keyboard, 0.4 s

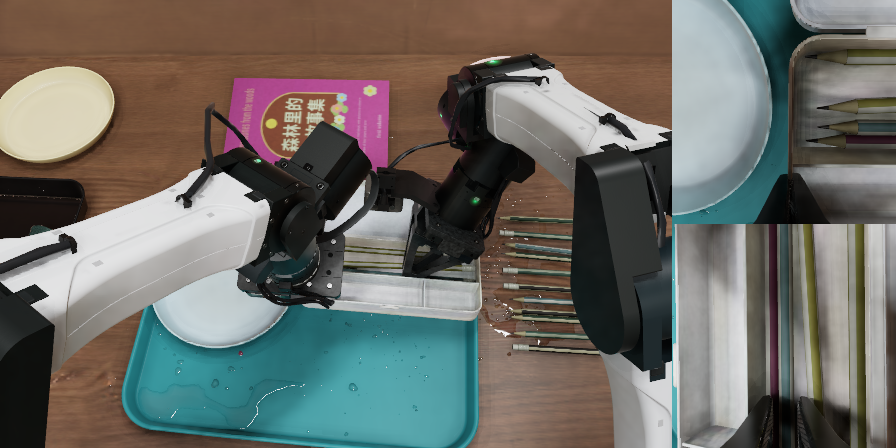R 62 652 334, -45 82 -35, 8 42 90, 14. L -65 638 313, 0 98 22, 100 2 -9, 2. Camera 729, -3 85 52, 100 4 0

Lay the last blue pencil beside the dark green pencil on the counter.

R> r1 L> x2
